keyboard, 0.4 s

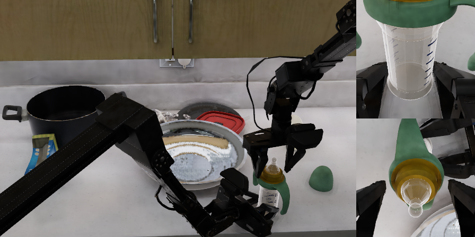R 215 546 717, 1 100 0, -96 0 -28, 65. L 213 647 718, 78 25 58, 60 0 -80, 46. Camera 670, 0 49 87, 100 0 0

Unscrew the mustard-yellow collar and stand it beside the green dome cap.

R> r1 x55 L> x46
